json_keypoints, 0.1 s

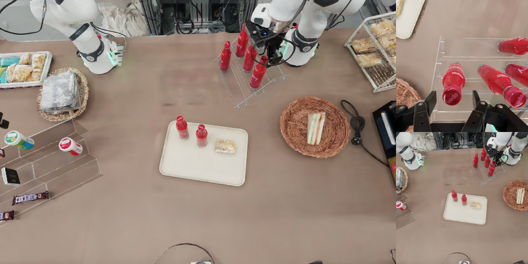R 217 -246 254, -1 0 -100, -95 -30 1, 59. Camera 806 -494 950, -37 -3 -93, 0 100 -4
{"arm": {"points": [218.7, -246.8, 373.8, 254.7, -234.6, 253.4, 179.3, -258.2, 254.3]}}

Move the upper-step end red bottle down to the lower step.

{"arm": {"points": [220.8, -253.0, 370.8, 238.9, -247.2, 250.8, 202.6, -258.5, 250.8]}}
